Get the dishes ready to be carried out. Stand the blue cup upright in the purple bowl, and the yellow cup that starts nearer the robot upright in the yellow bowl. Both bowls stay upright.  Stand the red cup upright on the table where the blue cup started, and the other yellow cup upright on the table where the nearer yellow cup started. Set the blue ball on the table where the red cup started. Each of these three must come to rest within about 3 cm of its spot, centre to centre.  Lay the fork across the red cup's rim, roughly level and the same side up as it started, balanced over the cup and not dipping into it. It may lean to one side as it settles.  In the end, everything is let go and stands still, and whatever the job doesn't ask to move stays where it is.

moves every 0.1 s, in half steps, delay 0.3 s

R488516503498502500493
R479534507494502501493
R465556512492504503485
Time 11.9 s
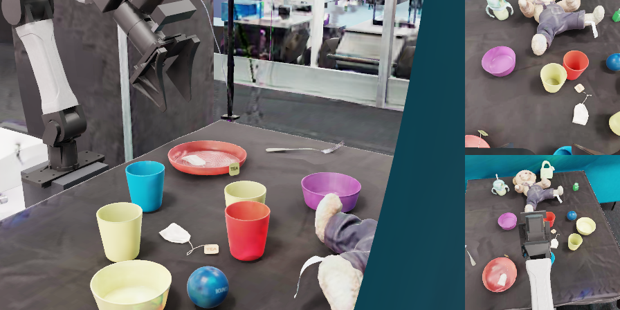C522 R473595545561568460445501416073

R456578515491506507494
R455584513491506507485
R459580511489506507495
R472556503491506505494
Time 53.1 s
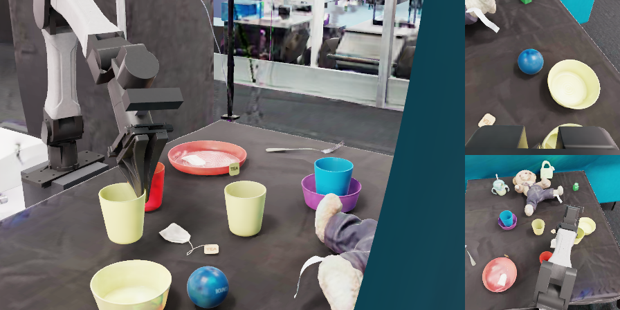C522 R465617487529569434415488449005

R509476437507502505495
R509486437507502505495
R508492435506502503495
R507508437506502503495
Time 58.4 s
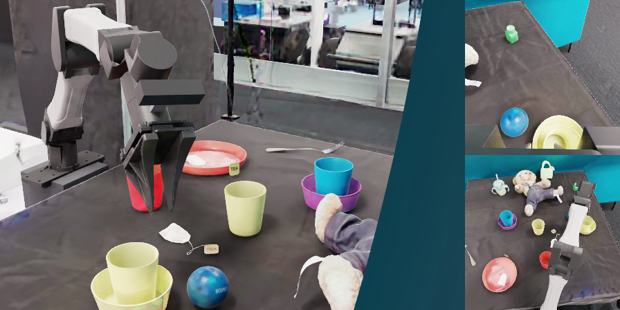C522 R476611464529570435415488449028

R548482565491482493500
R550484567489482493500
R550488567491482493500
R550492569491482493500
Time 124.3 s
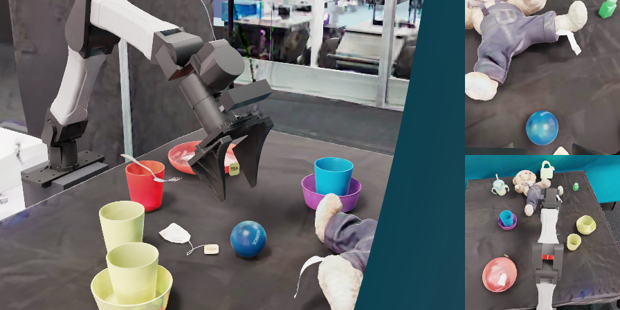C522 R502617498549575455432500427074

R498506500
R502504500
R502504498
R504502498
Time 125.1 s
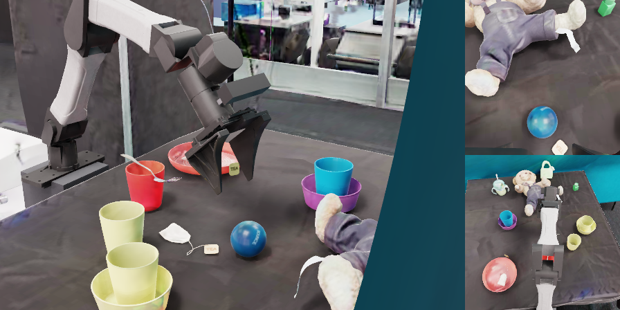C522 R501616499548576456432500427074

R500512500
R500512500
R500512500
R500512500
R500512500
R500512500
R500510500
R500510500
R500510500
R500508500
R498504500
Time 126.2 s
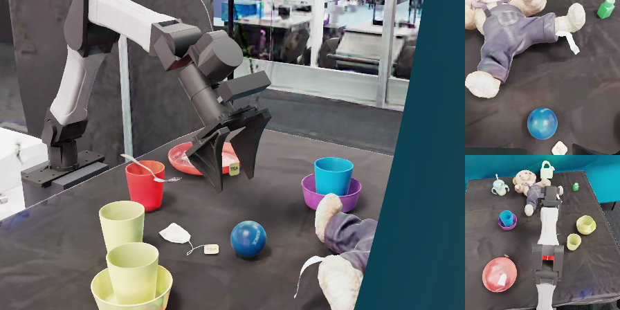C522 R501616499548576456432500427074

hold
hold
hold
hold
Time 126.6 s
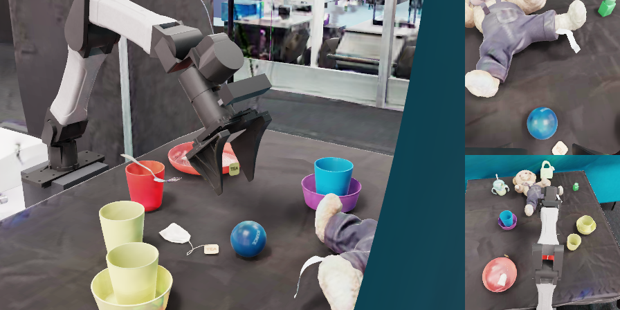C522 R501617499548576456432500427074

hold
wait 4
R502496498
R502496498
R502496498
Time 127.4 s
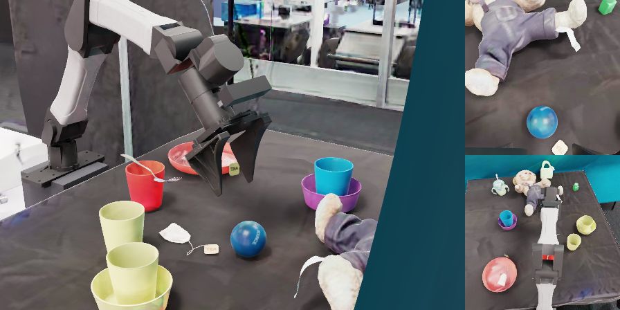C522 R501617499547577456432500427074

done
